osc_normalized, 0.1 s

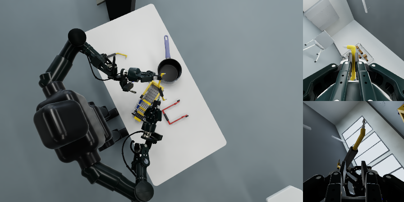R 423 -84 363, 72 68 11, -39 53 -75, 29. L 487 16 453, 76 -60 24, -51 -33 79, 8. Camera 320 -207 1512, 7 13 -99, 88 -47 0

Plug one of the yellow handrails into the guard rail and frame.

[0.001, 0.001, -0.004, 0.019, 0.014, -0.005, 0.33, 0.006, -0.002, -0.017, -0.008, 0.014, 0.008, 1.00]
